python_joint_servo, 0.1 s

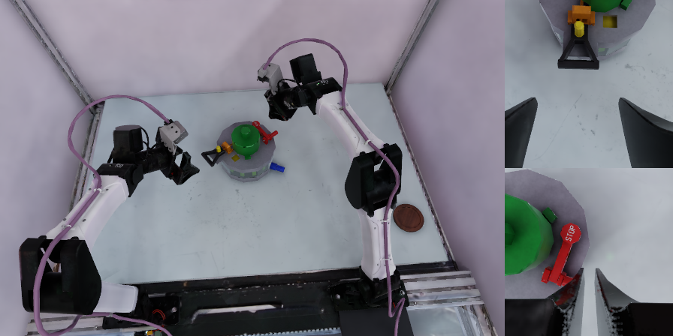R joints 17 127 121 -43 -28 -29, 521 -88 175, 43 61 -67, 82 -57 1, 6. L joints -7 86 58 -13 39 29, 378 170 167, 52 -70 -50, -80 -59 0, 79. Camera -91 5 923, 49 -2 -87, -7 -100 -1
right.servo_j([0.295, 2.220, 2.111, -0.746, -0.492, -0.502])
right.gripper.move(0.006)
left.servo_j([-0.120, 1.506, 1.012, -0.227, 0.677, 0.509])
left.gripper.move(0.079)

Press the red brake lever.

right.servo_j([0.295, 2.175, 2.119, -0.750, -0.535, -0.508])
left.servo_j([-0.119, 1.503, 1.015, -0.228, 0.672, 0.507])
